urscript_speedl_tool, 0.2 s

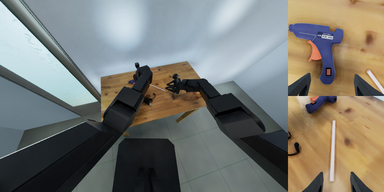R 184 546 408, -74 56 37, 44 -1 90, 35. L -28 529 448, -15 93 34, 92 0 40, 59. Base. Camera 600, 0 86 51, 100 0 0

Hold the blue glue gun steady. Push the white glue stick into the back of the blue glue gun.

speedl(in_tool([-0.001, 0.000, 0.005, 0.00, 0.02, 0.04]), a=5) # right
rq_move(162) # right
speedl(in_tool([-0.008, 0.000, 0.009, 0.00, -0.02, 0.00]), a=5) # left
rq_move(103) # left
set_base([0.000, 0.000, 0.00])
